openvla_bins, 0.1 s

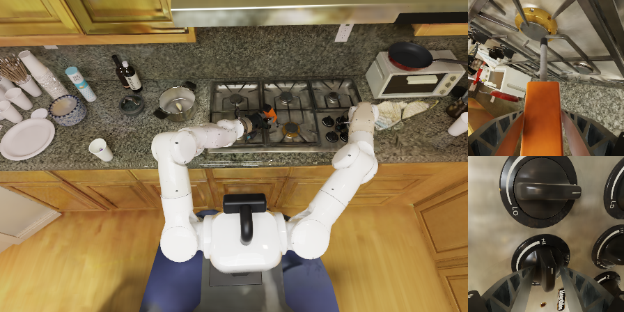R 601 -113 1274, 21 20 96, -3 -98 21, 28. L 174 -195 1179, 72 -35 60, -69 -42 59, 35. Camera 1092, -2 -49 -87

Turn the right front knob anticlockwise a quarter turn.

128 125 121 127 128 128 87 113 131 122 113 135 114 62
